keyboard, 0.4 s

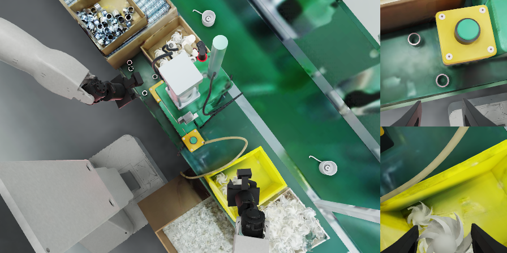R 164 990 -88, -4 87 49, 100 2 6, 51. L -214 1028 248, 46 86 22, 42 0 -91, 40. Camera 1117, -1 99 11, 100 1 0

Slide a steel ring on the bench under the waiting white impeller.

R> a1 f2 s1 x41 L> d4 f11 w5
